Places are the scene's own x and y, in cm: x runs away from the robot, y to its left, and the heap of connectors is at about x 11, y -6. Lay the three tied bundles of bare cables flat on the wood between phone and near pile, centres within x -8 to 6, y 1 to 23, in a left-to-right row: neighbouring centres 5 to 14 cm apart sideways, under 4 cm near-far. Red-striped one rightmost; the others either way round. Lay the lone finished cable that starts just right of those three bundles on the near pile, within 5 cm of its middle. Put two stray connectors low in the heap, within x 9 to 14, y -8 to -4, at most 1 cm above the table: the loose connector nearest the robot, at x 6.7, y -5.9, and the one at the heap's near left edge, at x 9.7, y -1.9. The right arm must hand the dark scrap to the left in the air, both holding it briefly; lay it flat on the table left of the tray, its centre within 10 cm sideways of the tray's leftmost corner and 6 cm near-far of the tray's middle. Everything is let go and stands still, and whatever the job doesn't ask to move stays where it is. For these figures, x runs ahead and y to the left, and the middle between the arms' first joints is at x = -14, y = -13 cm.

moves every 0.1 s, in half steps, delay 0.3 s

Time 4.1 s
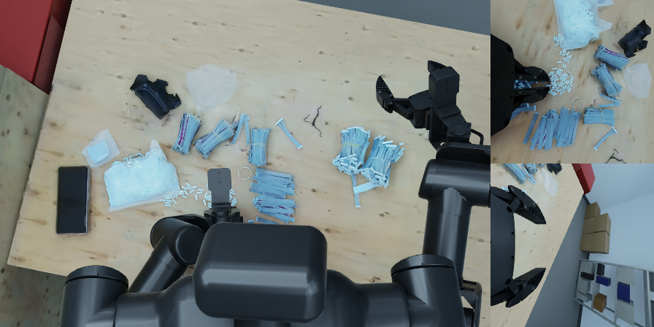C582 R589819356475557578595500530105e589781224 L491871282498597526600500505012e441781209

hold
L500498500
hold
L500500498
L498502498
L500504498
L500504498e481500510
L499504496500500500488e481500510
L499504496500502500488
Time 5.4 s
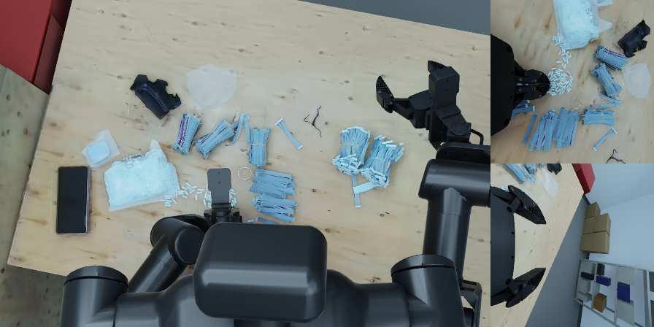C582 R589819356475557578595500530105e589781224 L491872283499596527600500505000e438781211

L501496496
L501488496
L500478498
L498472502
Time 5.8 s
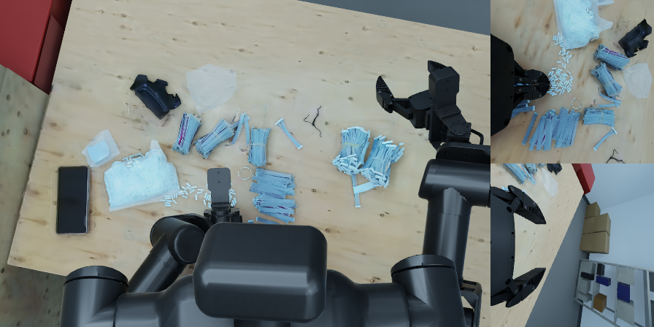C582 R589819356475557578595500530105e589781224 L491872283499597526600500505000e438781211

L498484502e487498505
L500494502e487498507
L499498504
L501498504
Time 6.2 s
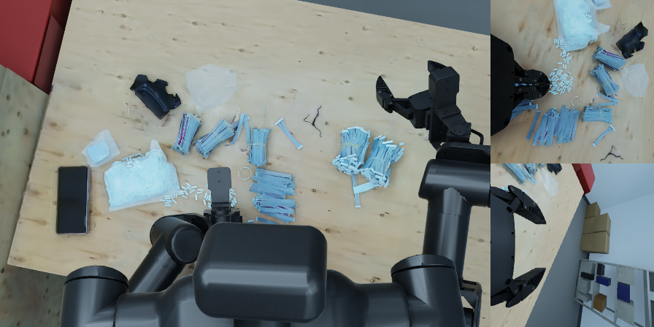C582 R589819356475557578595500530105e589781224 L491868282499597525600500505000e438781211

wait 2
L496496499502500500516
L495492495502502500516
L496490489500502500527
L496490489498502500519
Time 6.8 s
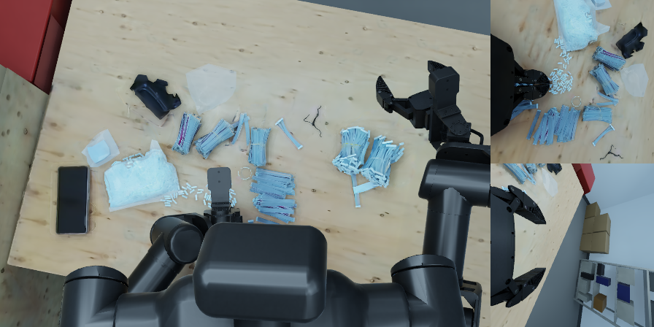C582 R589819356475557578595500530105e589781224 L491867282499597526600500505001e436781211

L497496493500500500512
L497498496
L501500496e493498503
Le493500505
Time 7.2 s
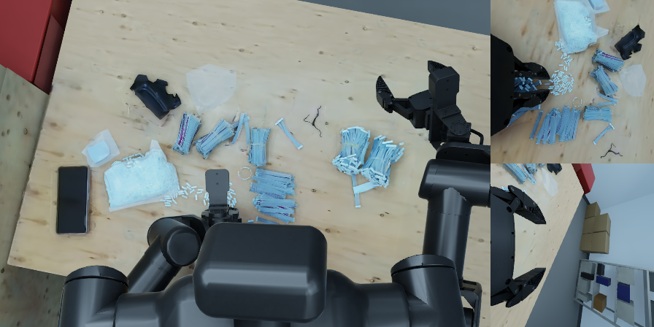C582 R589819356475557578595500530105e589781224 L490866281499597526600500504027e435780210

hold
hold
hold
hold
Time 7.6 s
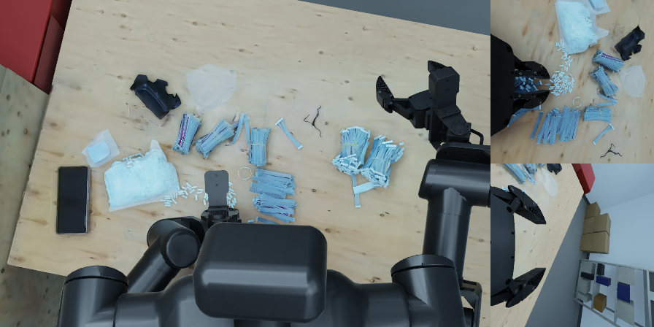C582 R589819356475557578595500530105e589781224 L490866280499596526600500504029e433780210

hold
L500506502500502500482
L499510506500502500482
L496512511500502500487
L498510509500500500495
L497510507
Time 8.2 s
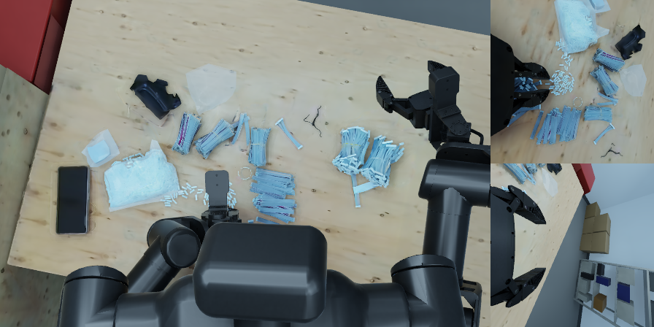C582 R589819356475557578595500530105e589781224 L490866281499596526600500504021e433780211

L501512504
L501514504
L500510502
L500506502e492500512
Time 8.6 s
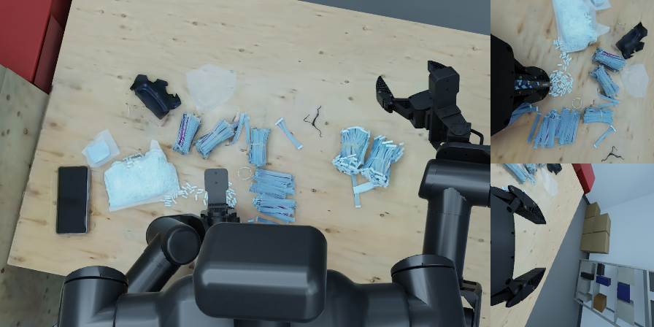C582 R589819356475557578595500530105e589781224 L490869282499597526600500503012e434781212

L500506502e492500512
L498506502
L500506502
L500506502
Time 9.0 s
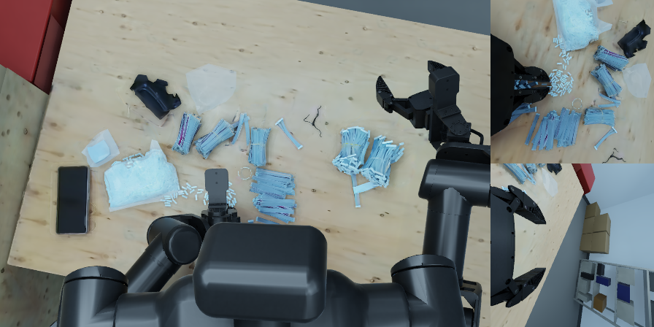C582 R589819356475557578595500530105e589781224 L490871282500597526600499504012e433781213

L500506502
L500504502
L500500500
L500500500
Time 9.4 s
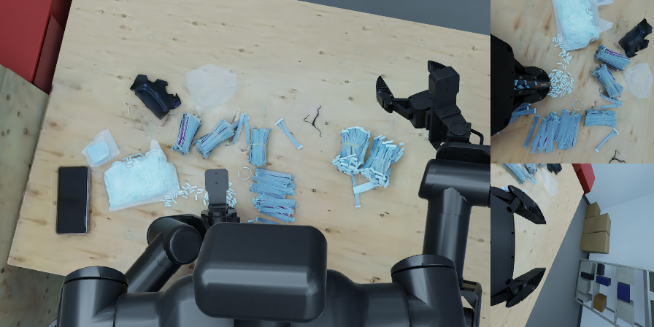C582 R589819356475557578595500530105e589781224 L490872282499597526600500504012e433781214

L500498500
hold
hold
hold
L500500500
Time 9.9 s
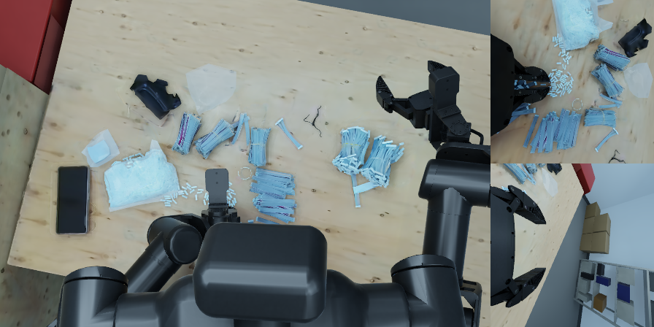C582 R589819356475557578595500530105e589781224 L490872282499597526600500503012e433781214

L500502500
hold
L500504500
L500504500500500500488
L498504498500500500488
L500504498500500500494
hold
L497502496
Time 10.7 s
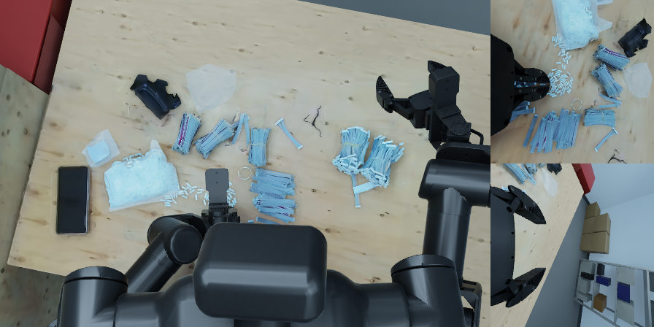C582 R589819356475557578595500530105e589781224 L490872283500596526600499504004e433781214

L497502496
L497496496
L497488496
L500478500
L500474502
L500484500
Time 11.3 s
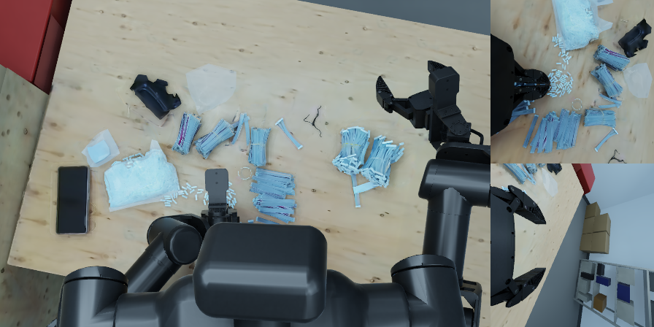C582 R589819356475557578595500530105e589781224 L490872282499596526600500504002e433781214

L500494500
L500500498
hold
hold
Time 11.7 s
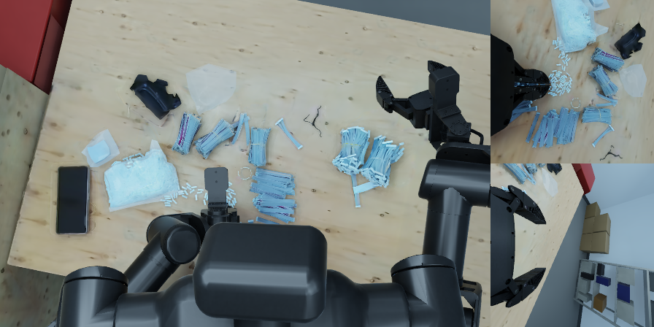C582 R589819356475557578595500530105e589781224 L490868282500596527600500504002e432781214

L502498512
L503498524
L503500538
L504500540
L505500536
L502500530
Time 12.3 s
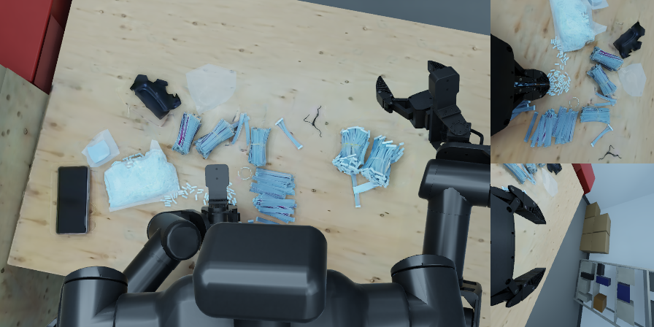C582 R589819356475557578595500530105e589781224 L490868285500597526600499503002e433781215

L502500522
L501502518
L503506516e494500523
L501506516e493500526
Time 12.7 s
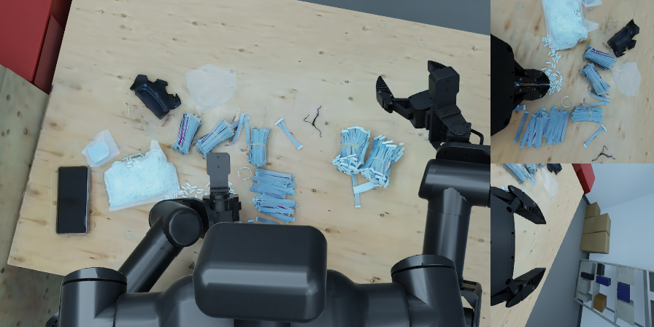C582 R589819356475557578595500530105e589781224 L491868291499596526600500504002e435782220

L499506515
L501506508
L501508504
L503506504500500500514
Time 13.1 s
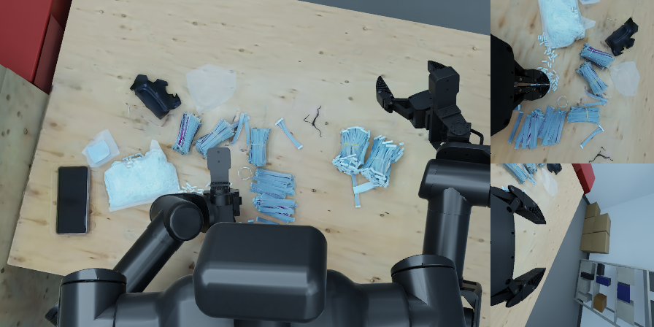C582 R589819356475557578595500530105e589781224 L491870293500596526600499504002e435782223

L501502504500500500509
L503498504500500500505
hold
hold
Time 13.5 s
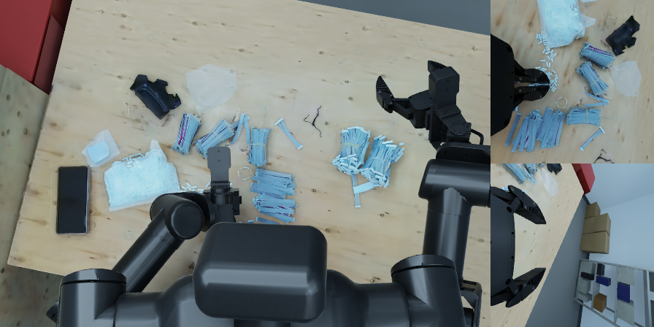C582 R589819356475557578595500530105e589781224 L491871294499597526600500504006e435783224

hold
hold
hold
hold
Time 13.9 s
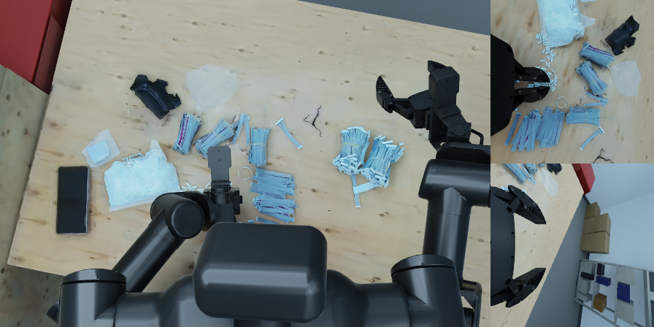C582 R589819356475557578595500530105e589781224 L491871294499597526600500504009e435783224

hold
L498494498
L498488498
L482482491508490500516
L468480480513480502516
L477490476507486503512
L482494481506488501509
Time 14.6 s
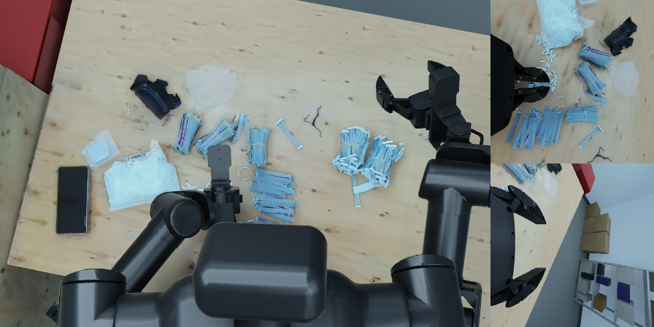C582 R589819356475557578595500530105e589781224 L490869295499596528600500505011e435782223

L477494484510486500506
L475498478509488502500
L482500481506490501500
L487498486504490499500
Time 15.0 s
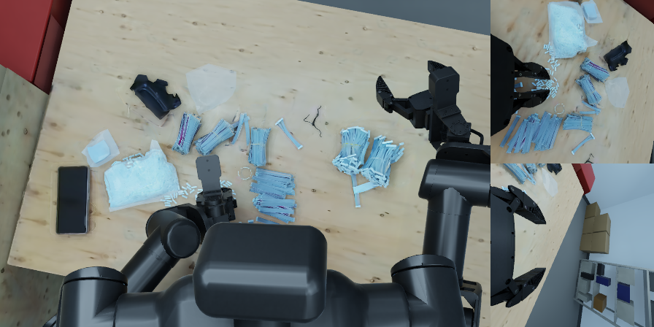C582 R589819356475557578595500530105e589781224 L485866292494594534599500516027e432781215

L490500490502494502500
L488498492504494501500
L488498490504494501500
L487500486504494501500
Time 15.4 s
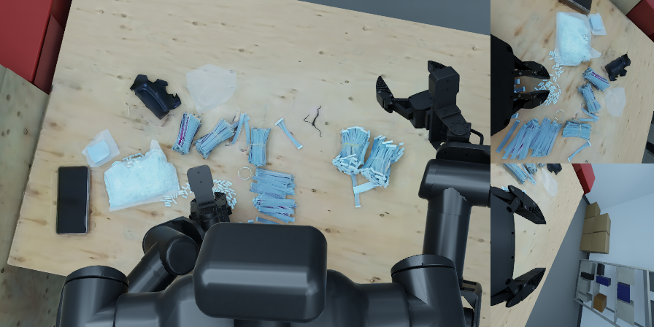C582 R589819356475557578595500530105e589781224 L482866289491592538597500523029e431779209

L490498490504494499500
L494500491
L497500496
hold
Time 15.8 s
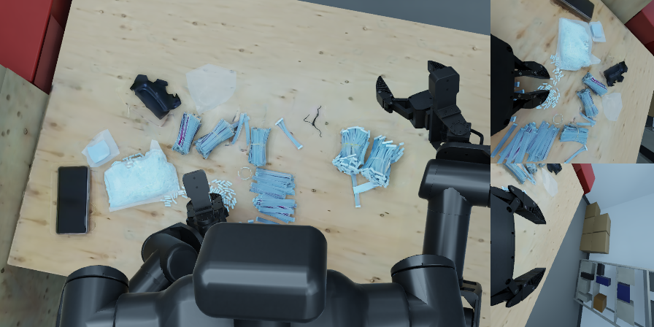C582 R589819356475557578595500530105e589781224 L479866288488591540596500528029e431778206

hold
hold
L499506504500500500482
L496514511500500500482
L494516513500500502487
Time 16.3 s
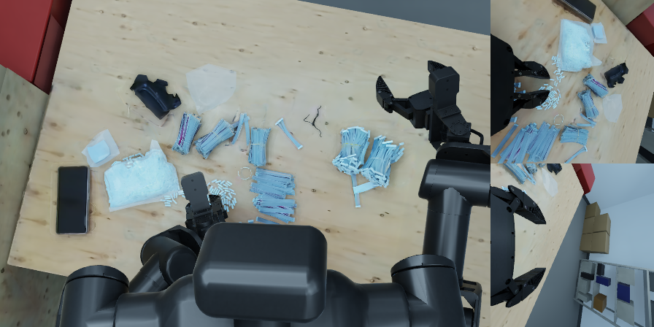C582 R589819356475557578595500530105e589781224 L479866287488591541596500529029e430778206

L496516513500500502495
L500516508
L499516504
L500512502
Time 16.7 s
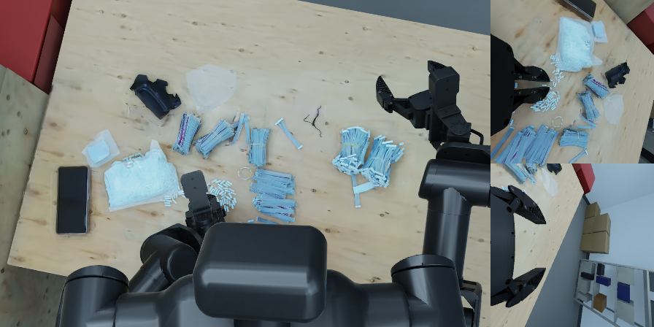C582 R589819356475557578595500530105e589781224 L478868289488591540596500528013e431778207

L500506502
L500504502
L500504502
L500506500
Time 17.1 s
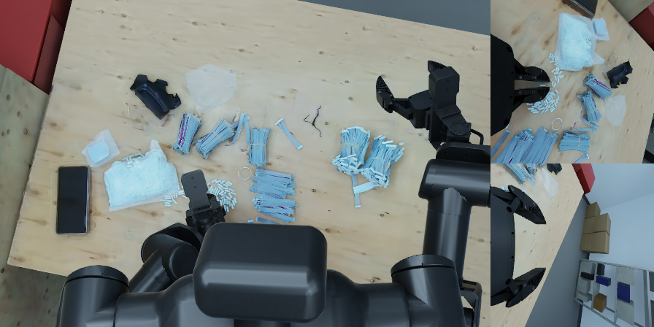C582 R589819356475557578595500530105e589781224 L478871289488591540596500529012e432779208

L500508500
L502504500500500500488
L500504498500500500488
L500504498500500500494
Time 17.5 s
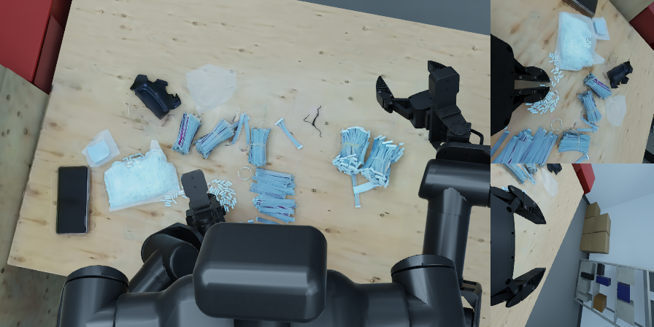C582 R589819356475557578595500530105e589781224 L478871290488591541596500529012e432779208

L500502498
L499502496
L499502496
L499496496
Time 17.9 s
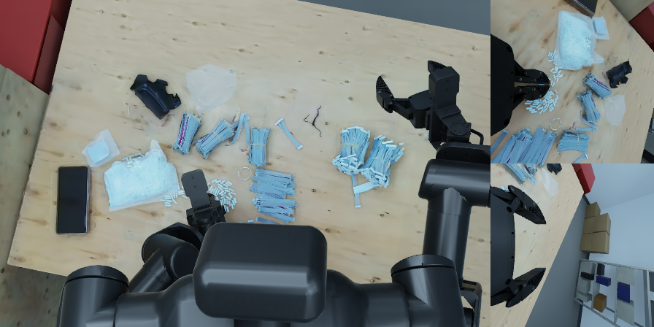C582 R589819356475557578595500530105e589781224 L478871290488590541596500529002e432779208

L499488496
L500478500
L501470506
L501480506
L501492504
hold
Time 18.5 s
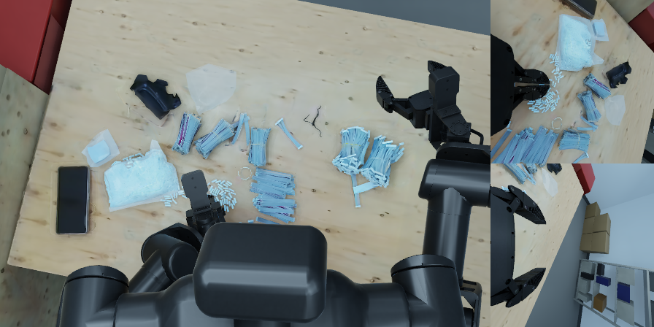C582 R589819356475557578595500530105e589781224 L478869289487591540596501529002e432779207

L500496502
L501496504
hold
hold
hold
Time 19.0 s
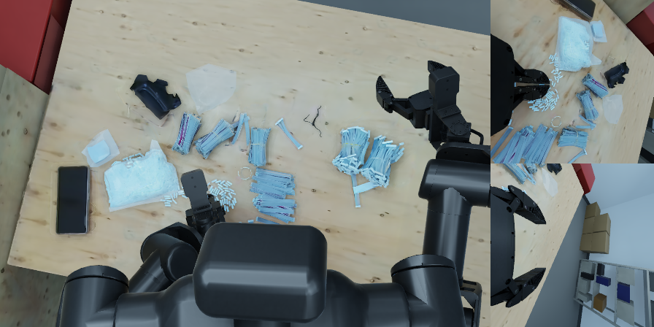C582 R589819356475557578595500530105e589781224 L478868289488591541596500529002e431778207

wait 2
L507500505
L516500509
L525500516
L525502516
L523502514
L518504511
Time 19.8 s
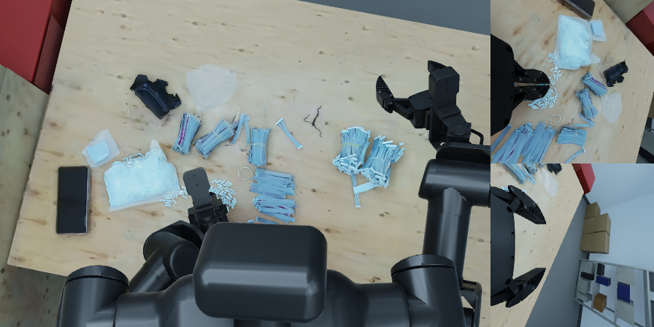C582 R589819356475557578595500530105e589781224 L480867291488590541596500529002e433779208

L511502506
L509504504
L511508504e497504519
L513510506e498504521
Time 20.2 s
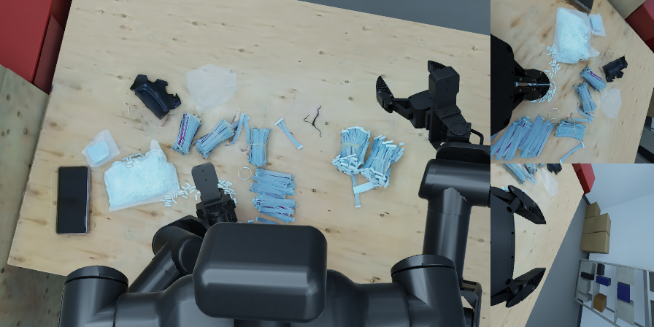C582 R589819356475557578595500530105e589781224 L484868293488590541596500529002e436781210

L507508507
L503506504
L502508502
L502506500500500500514
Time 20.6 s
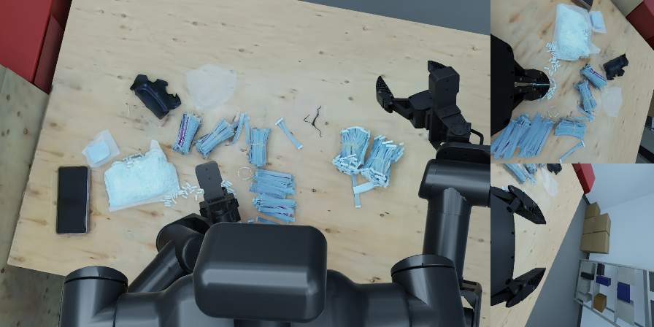C582 R589819356475557578595500530105e589781224 L486869294488590541596500529002e436781213

L502502500500502500508
L502500502500502500505
hold
hold
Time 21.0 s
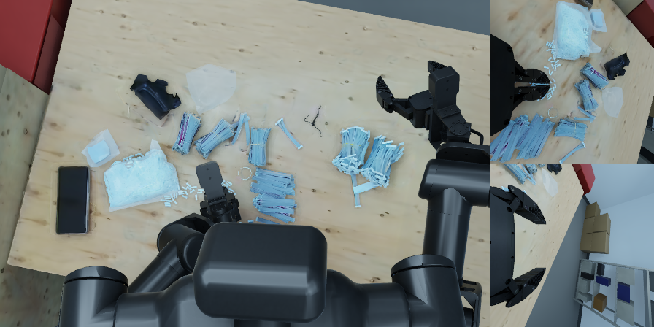C582 R589819356475557578595500530105e589781224 L486870294488590541596500529006e437782213

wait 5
L500486498
L500472498
L498444502500500498517
L497424505500502498517
L484430536500514492540
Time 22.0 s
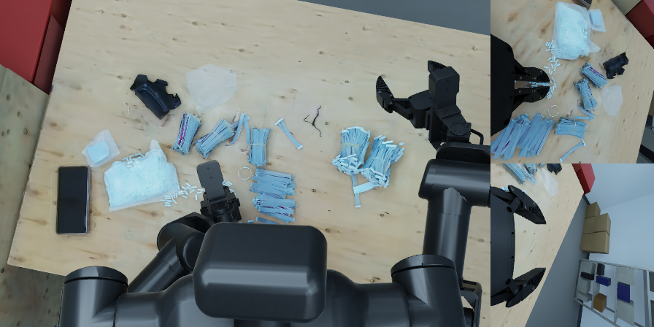C582 R589819356475557578595500530105e589781224 L486868294488590541596500528009e436781214

L472448558497524484540
L450464591499530484539
L447478606498536480523
L436486614498540480511
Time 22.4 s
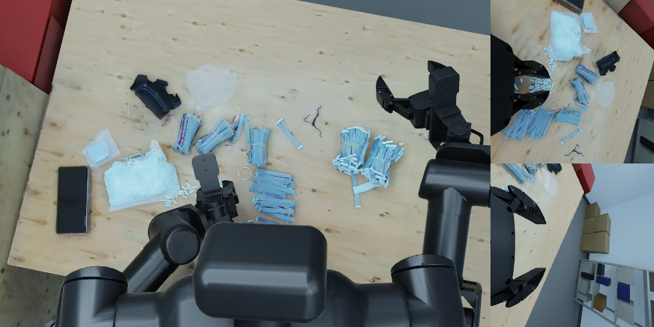C582 R589819356475557578595500530105e589781224 L486856297496592539598495521040e429779216

L431486621498542480500
L435488616496540480500
L436488612496538480500e478450620
L451492583497528486500
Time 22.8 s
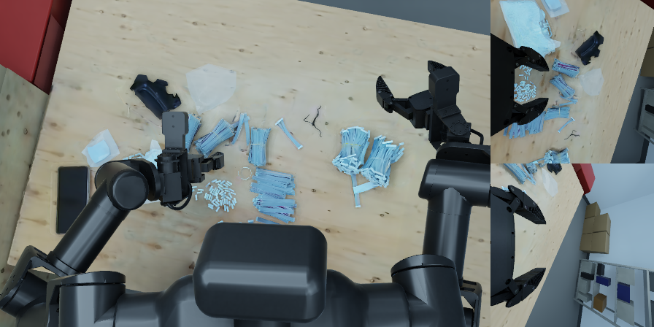C582 R589819356475557578595500530105e589781224 L478853316524591533597478492071e415773235

L464492558499518492500
L483498526498508498500
L491500508
hold
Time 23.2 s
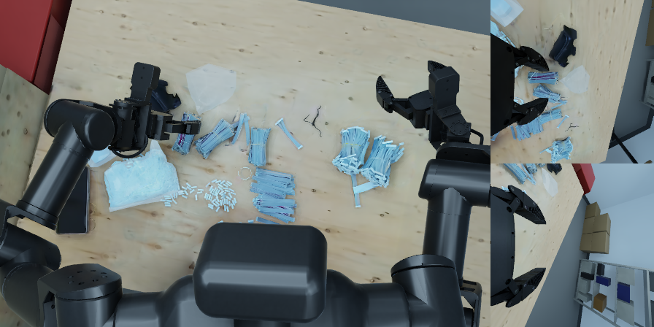C582 R589819356475557578595500530105e589781224 L468851334544587522588464469071e409765255

hold
hold
L502510500
L504518499
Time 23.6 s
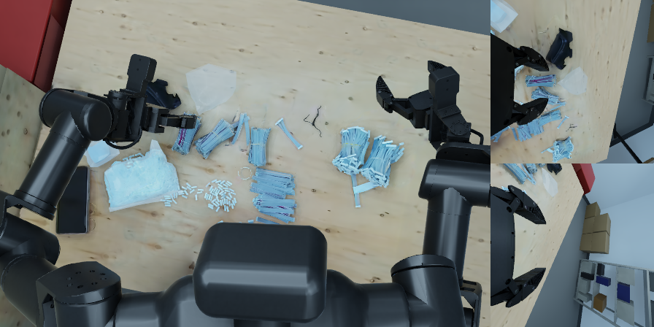C582 R589819356475557578595500530105e589781224 L467850336544588520587464468071e410763259

L508538499500498500495
L510554498500496500495
L512566490500496500494
L512572488
L508554488
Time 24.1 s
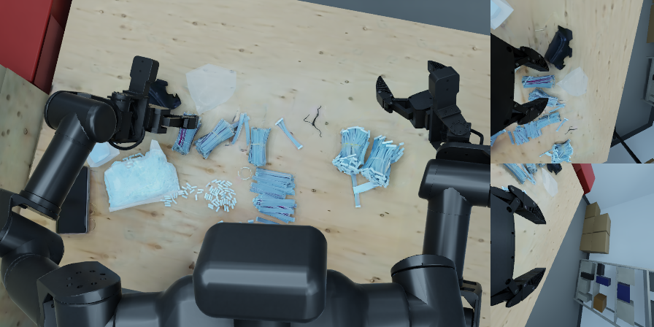C582 R589819356475557578595500530105e589781224 L468856337544587521588464468069e412764259

L504534491
L500514498498500500460
L500504500498500500460
L499498504500500500460
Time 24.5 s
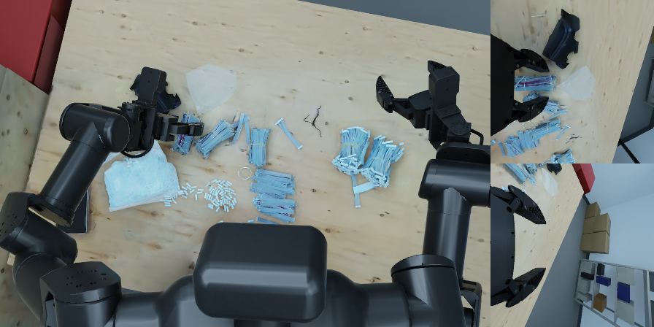C582 R589819356475557578595500530105e589781224 L470867335543587522588464469065e416768259

L498500502502500500460
L500500502502500500460
L500500500500500500460
L500482498
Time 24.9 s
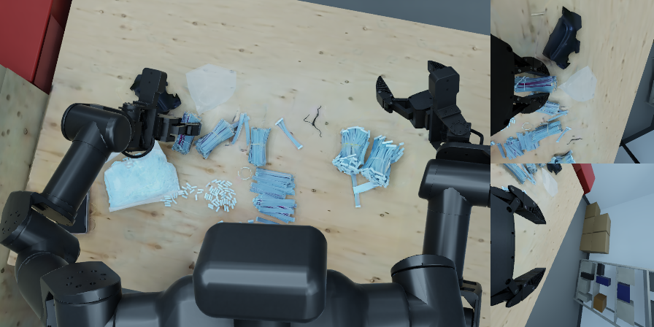C582 R589819356475557578595500530105e589781224 L470868335543588521588464470043e417768260

L500464500
L500432498
L500410488
L500424488e478498472
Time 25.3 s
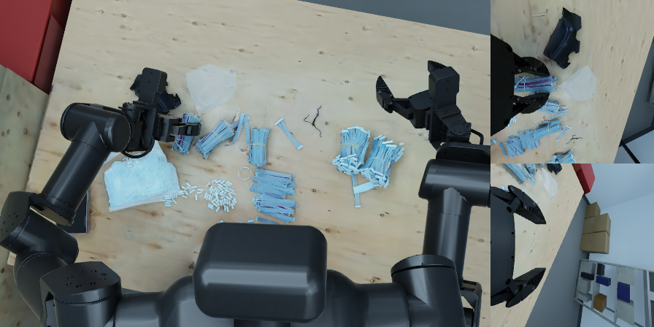C582 R589819356475557578595500530105e589781224 L470866335543588521588464470043e416767259

L500452488e489504476
L502480489
L500494498
L498500498
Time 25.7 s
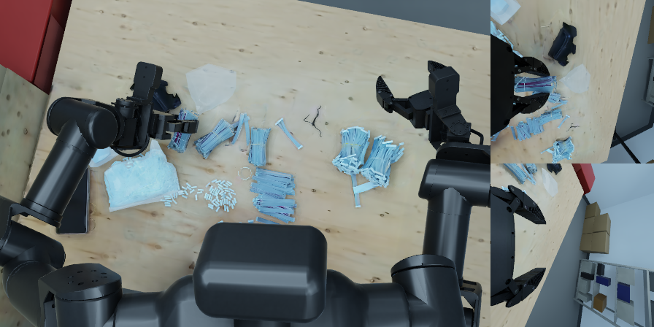C582 R589819356475557578595500530105e589781224 L470851333543588521588464469043e411766255

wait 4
L500500480500498500490
L500500457500494500490
L499502411500488500490
L497502378500484500490
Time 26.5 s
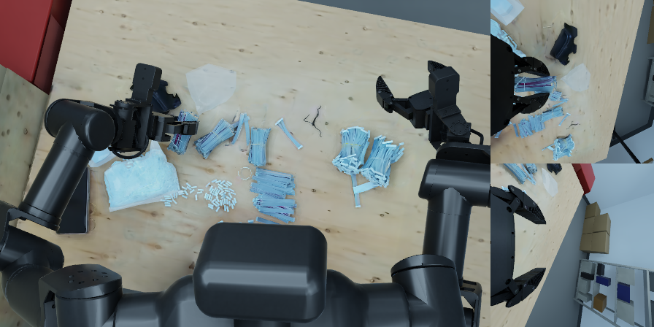C582 R589819356475557578595500530105e589781224 L470850331543588522588464470043e410766252

L498506360498484498490
L498504362498484498490
L499504356498484500490e484470363
L500504349498484500490e491456359
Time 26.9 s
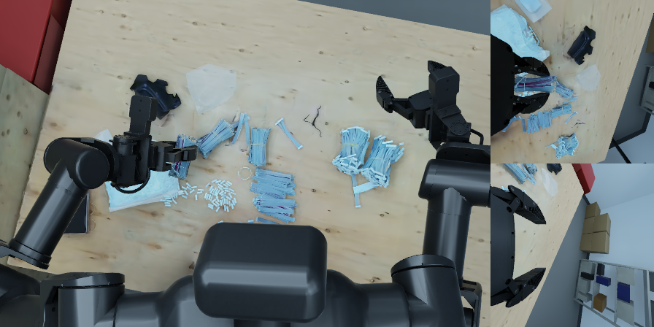C582 R589819356475557578595500530105e589781224 L469849314541587527591465478043e405766234

L501510353496482499490
L498516360496484499490
L500540392498490498490
L501562422496494499490
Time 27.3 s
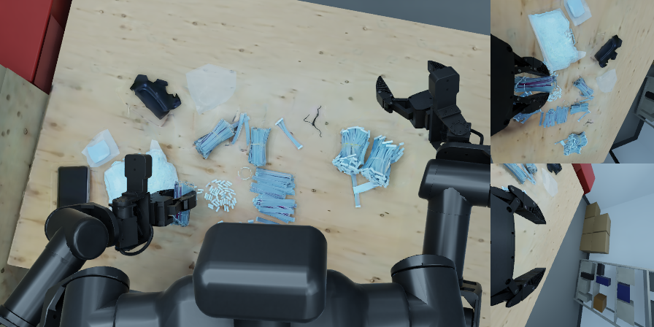C582 R589819356475557578595500530105e589781224 L469850286537587532593465490043e401760208

L500574455
L501576473
L500552492
L500528498e519516494
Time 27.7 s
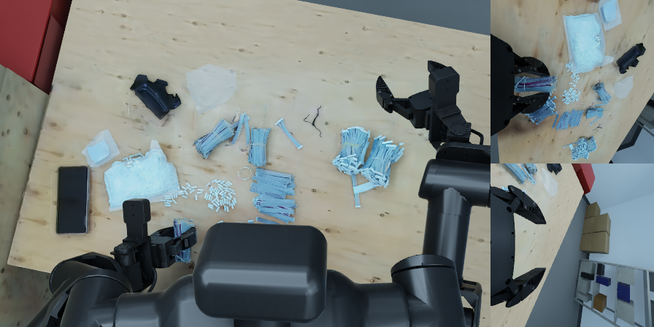C582 R589819356475557578595500530105e589781224 L468859268535587533593464496043e403754194

L500510502502500500515e513508493
L498504502500500500515
L498502500500500500513
L498502500500500502506
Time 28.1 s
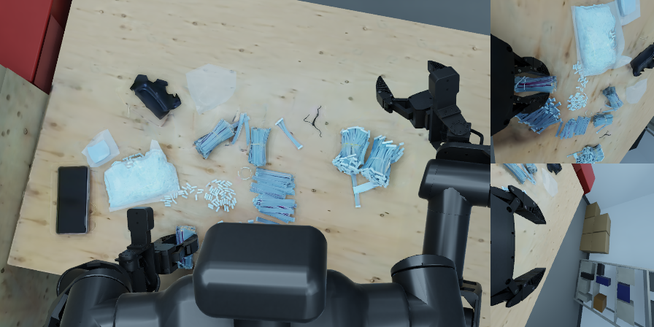C582 R589819356475557578595500530105e589781224 L469868265535587533593464497043e407757193

hold
hold
hold
hold
